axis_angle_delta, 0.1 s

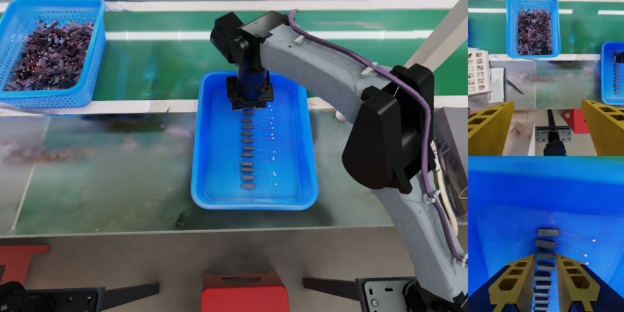R 441 -51 22, 18 -1 -98, 4 -100 1, 25. L 274 392 317, 50 -1 -87, 1 -100 2, 93. Camera 62 0 547, 41 -2 -91, -3 -100 1

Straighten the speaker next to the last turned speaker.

right position: 0.0 0.0 0.0; gripper: 1.6
left position: 0.0 0.0 0.0; rotation: -0.14 -0.72 -0.68 0.1; gripper: 9.3
